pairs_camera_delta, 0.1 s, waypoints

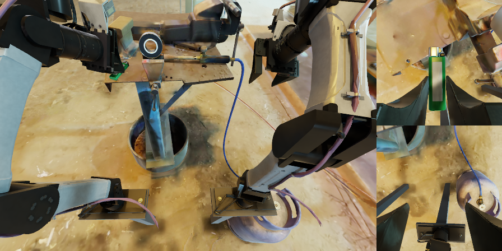R 239 -146 505, -10 12 99, 99 10 9, 75. L -205 -170 456, 24 -29 93, 95 24 -17, 22. Camera 1352, 1 -58 -81

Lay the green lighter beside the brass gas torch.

R: position x=-11 y=-24 z=+5 rotation rx=+1.9 ry=-4.9 rz=+8.1 grip=-9 | L: position x=+18 y=+40 z=-32 rotation rx=-2.3 ry=-0.9 rz=-0.6 grip=-13
